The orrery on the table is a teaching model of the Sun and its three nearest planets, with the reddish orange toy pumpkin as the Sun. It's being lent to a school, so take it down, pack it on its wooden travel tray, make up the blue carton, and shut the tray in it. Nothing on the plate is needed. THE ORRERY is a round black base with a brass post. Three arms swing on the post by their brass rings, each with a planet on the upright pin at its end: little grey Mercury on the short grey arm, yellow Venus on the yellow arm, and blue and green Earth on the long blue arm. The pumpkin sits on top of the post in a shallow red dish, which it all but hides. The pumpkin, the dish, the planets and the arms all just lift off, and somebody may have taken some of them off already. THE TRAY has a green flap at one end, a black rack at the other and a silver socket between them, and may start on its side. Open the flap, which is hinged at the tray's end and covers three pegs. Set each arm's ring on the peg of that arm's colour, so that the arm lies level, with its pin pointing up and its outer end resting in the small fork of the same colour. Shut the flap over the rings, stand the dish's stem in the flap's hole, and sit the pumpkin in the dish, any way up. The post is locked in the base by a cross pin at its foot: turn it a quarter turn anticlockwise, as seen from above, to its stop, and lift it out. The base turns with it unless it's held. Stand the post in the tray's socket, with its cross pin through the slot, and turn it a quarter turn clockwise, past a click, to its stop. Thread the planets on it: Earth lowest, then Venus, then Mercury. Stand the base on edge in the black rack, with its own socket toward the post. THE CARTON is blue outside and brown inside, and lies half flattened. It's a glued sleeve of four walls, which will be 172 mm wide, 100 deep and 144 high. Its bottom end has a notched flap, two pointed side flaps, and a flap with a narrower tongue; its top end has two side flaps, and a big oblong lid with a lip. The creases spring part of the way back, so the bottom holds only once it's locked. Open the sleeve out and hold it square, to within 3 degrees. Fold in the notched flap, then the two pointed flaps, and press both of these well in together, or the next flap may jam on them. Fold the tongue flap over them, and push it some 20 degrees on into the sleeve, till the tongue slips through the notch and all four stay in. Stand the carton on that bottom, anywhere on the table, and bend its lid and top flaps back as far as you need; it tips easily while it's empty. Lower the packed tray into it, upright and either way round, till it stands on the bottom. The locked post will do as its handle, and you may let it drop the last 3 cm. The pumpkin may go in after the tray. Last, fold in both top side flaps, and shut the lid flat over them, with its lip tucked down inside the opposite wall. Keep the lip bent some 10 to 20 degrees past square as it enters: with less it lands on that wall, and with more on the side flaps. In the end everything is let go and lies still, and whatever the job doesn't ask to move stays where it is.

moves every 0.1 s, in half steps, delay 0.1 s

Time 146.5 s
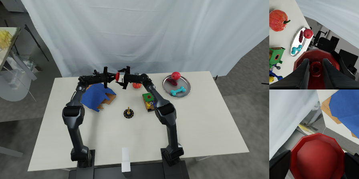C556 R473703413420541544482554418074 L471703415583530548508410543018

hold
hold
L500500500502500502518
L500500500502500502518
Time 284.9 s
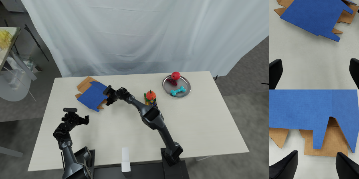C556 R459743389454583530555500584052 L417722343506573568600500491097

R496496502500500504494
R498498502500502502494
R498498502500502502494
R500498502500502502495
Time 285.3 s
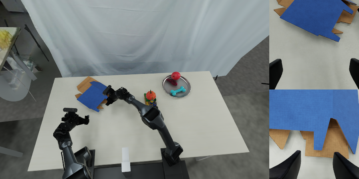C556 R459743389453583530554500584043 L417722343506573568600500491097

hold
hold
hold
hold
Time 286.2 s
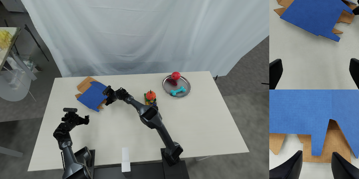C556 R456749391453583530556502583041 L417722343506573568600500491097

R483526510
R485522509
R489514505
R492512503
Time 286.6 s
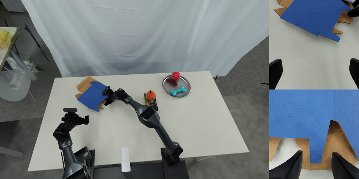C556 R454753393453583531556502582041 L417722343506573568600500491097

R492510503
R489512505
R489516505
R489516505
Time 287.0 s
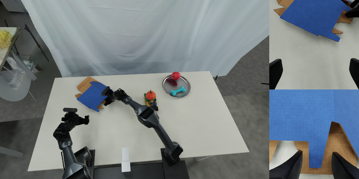C556 R453755394452582531557502582041 L417722343506573568600500491097

R494510501
R496504500
R498502498500500498495
R498500500500500498495
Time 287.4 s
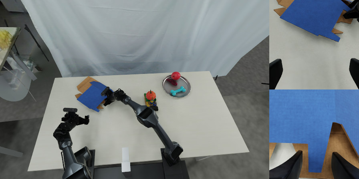C556 R453756394452582531557502582039 L417722343506573568600500491097

R498500500502500496490
R500502498500498496490
R500504496500498496490
R502504496498500498490
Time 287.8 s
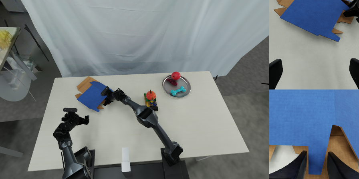C556 R452756394453583531557501582025 L417722343506573568600500491097

R502502498500500500490
R502502498500500500490
R500502498500500500495
R502502498500500500495
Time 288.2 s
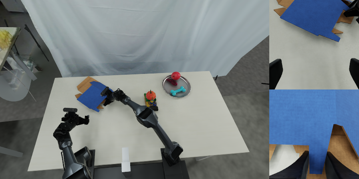C556 R452756394453583531557501582022 L417722343506573568600500491097

R502502498500500500495
R500500500500500500505
hold
R500496502
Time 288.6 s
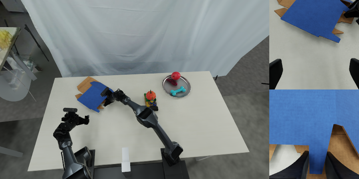C556 R452757394454583531556501583022 L417722343506573568600500491097

R500496502
R500496502
R500496502
R500496502
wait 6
R515496491500488500500
R530492481500474500500
R539494473500464500500
R541496472502460502500
R539498469502458502500
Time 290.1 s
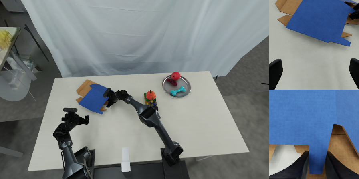C556 R458756390450584522542501591022 L417722343506573568600500491097

R537500465502458502500
R538500463500458500500
R540502459498458500500
R540502457498458500500
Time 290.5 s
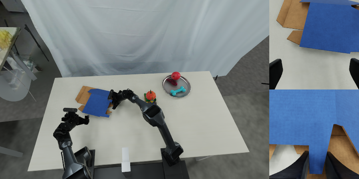C556 R464755386445583512521500598022 L417722343506573568600500491097

R542502458498456500500
R538504459496458500500
R534504461496464500500
R529504465496470500500
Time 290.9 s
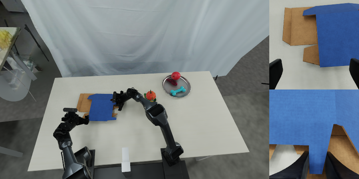C556 R471755381444583501499498600022 L417722343506573568600500491097

R519504472496480502500
R514502475494482501500
R514502477494484501500
R514502475494484499500
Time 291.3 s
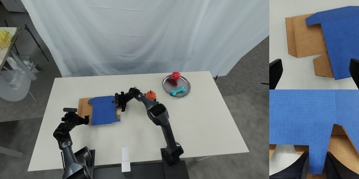C556 R474755379445583496489498599022 L417722343506573568600500491097

R514502475494484499500
R514504475494484501500
R516504477494484501500
R512504481494490501500
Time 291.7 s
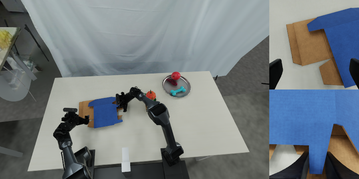C556 R476754377445583491482498598022 L417722343506573568600500491097

R506504482494494499500
R501504484494496499500
R501504486494496501500
R501504486494496501500
R501504486494496499500
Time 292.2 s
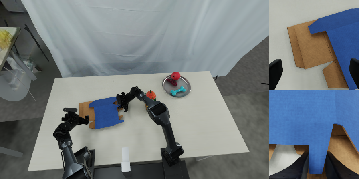C556 R476754377445583490480498598022 L417722343506573568600500491097

R501504488494498499500
R501502492
R500502496
hold
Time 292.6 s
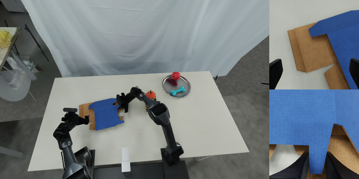C556 R476755375445583488478500598022 L417722343506573568600500491097

hold
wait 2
R500510500500502500490 L507500495493486485460
R500516502 L511500491487470469460
R500514502500500500517 L513500485482458456464
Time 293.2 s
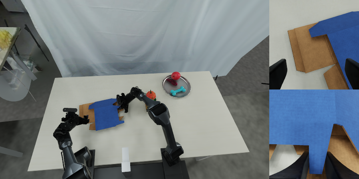C556 R476755375445583487479501598022 L418722342507574567600493498064

R500512504502500500517 L515498485480456454483
R515490507502500500512 L518498484480456454494
R529470513 L516498483480454452500
R540468528501514506500 L515498485480454452500
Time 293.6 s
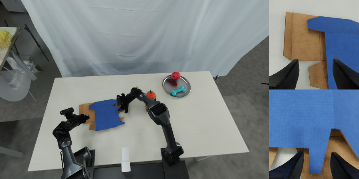C556 R478754375445582487480502598038 L420722340510578561592469525048

R545474538501526514500 L517498486478454452500
R536498541500532518462 L515498485478454452500
R524514544502532518462 L515498485478454452500
R513516537505526514476 L515500485480454452500
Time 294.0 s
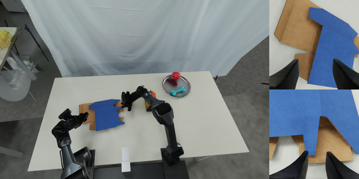C556 R484753380437577494494503600004 L423722337516582555571451550048

R507512529505520511500 L517500486480454450500
R504508518504510504500 L517506486480454450500
R503506512504504500500 L517512486480454450500
R503504508 L517528486480454450500
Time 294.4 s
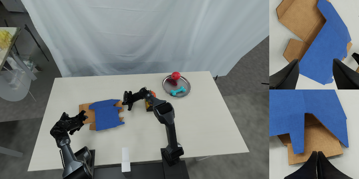C556 R484753382433574500502502600000 L425722335524582553541442570048

R503506508 L519542486479454448500
R503506508 L521572486479456448500
R503504508 L519596486480456450500
R503504506 L515606487484462458500
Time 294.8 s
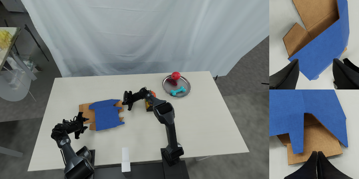C556 R484754383433574500502502600000 L429732332534579550505445584048

R502504504 L507604495487466469500
R502502504 L500578498494476479500
L498558500495484488500
L498530500499492494500
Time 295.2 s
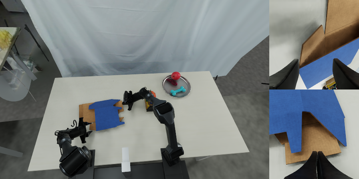C556 R484754383433574501503501600000 L429746332538577551482452586048

L500514500
L500506500
L500504500
L500504498
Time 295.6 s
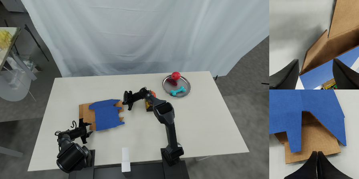C556 R484754383433574501503501600000 L429748332538577552480452586048

L502504498
hold
hold
hold
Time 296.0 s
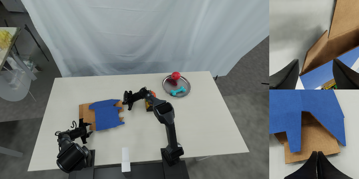C556 R484754383433574501502501600000 L429748332538577552481452586048

hold
R490518497 L507516507
R480536496 L517534514
R476546496 L520542518
R472546495 L518542522
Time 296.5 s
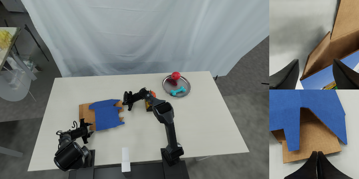C556 R484759384434575501503501600000 L432753333539577551480453586048

R478536496 L514536521
R484530497 L512530521
R488518495 L509518515
R490508495 L505508507
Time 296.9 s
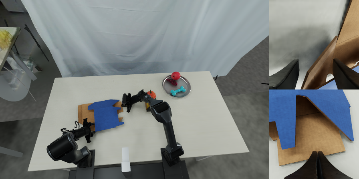C556 R482764383434575501503501600000 L433758336538577551479453586048

R491502493 L504502502500504500478
R491502493 L506502499500504500478
R491502493 L506500499500504500488
R491502493 L504500498
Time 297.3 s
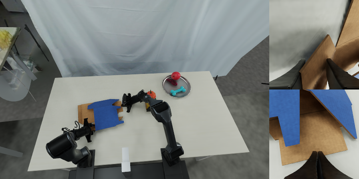C556 R482764384434575501503500600000 L434758336538577551480452586028

R493502493 L504490502500502498488
R496502496 L501480506500502498488
R497502494 L499474512500502498482
R499504492 L501474510496502500487
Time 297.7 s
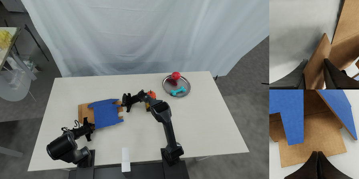C556 R481764384433574502503500600000 L433755339538576554480450584015

R500504496 L501474516494502499485
R504504498 L501478516492502499491
R504504498 L501490508492502499500
R504504498 L501492508482502496500
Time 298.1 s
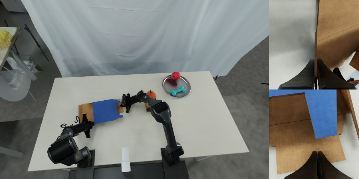C556 R480764383433574501502500600000 L432752342538577551481452586003

R504504498 L499490514472502493500
R504502498 L498488518463500491498
R504502498 L498488518459500488498
R502502498 L499492512471498491498
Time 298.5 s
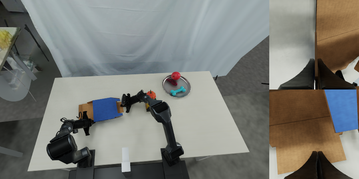C556 R480764383433574501503500600000 L432751345541583537480468593003

R502502498 L499492510473500491498
L499492510471500491498
L499492510472500493498
L501494510470498493498
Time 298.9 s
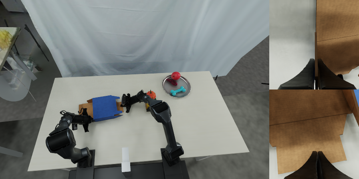C556 R480764383433574501503500600000 L431750347544586524479483596003

L501494512469498491498
L499494510473498491498
L501494506482500494498
L502494502490500497498
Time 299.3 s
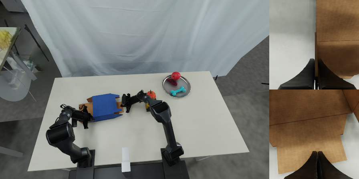C556 R481764383433574501503500600000 L431750348547587513479497598003

L502494500
L502494500
L502494500
L502496498
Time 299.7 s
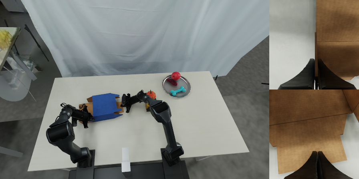C556 R481764383433574501503500600000 L431750349547588511479499598003

L502496498
hold
hold
hold
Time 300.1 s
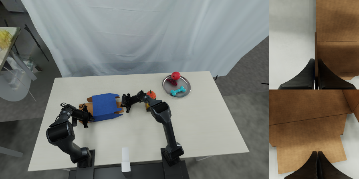C556 R481764383433574501503500600000 L431750349547587511479499598003

hold
L500500500500500500514
L500500500500500500512
L500500500500500500509
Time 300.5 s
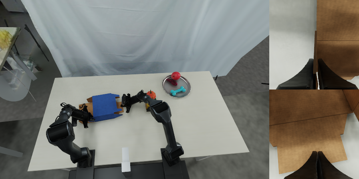C556 R481764383433574501503501600000 L431749348548587510479501598013

L498500504
L495502506
L496502504
L501508508
L507514511
L509518511
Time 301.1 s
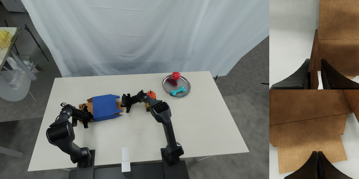C556 R481764383433574501503501600000 L432750348548587509480501598014

L507514511
L507514509
L509516509
L509518509
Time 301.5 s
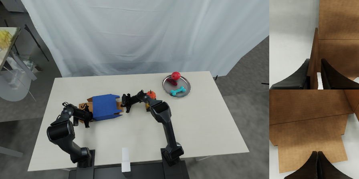C556 R481764383433574501503501600000 L433751350548587510480500598014

L509520507
L508516505
L506512501
L506508501
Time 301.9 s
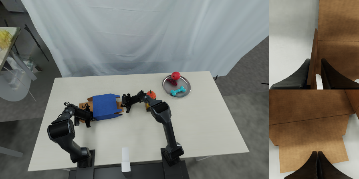C556 R481764383433574501503501600000 L434753351547587510479500598014

L504508498
L504508498
L506508499
L504506498
L502504498
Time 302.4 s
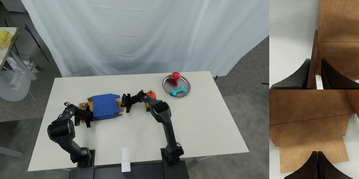C556 R481764383433574501503501600000 L434754351547587510478500598014

hold
hold
L500500500500500500493
L500500500500500500493
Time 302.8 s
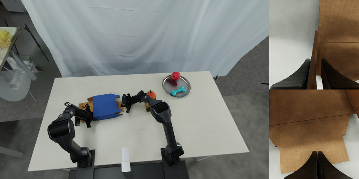C556 R481764383433574501503501600000 L435754350548587510479500598010

hold
hold
hold
hold
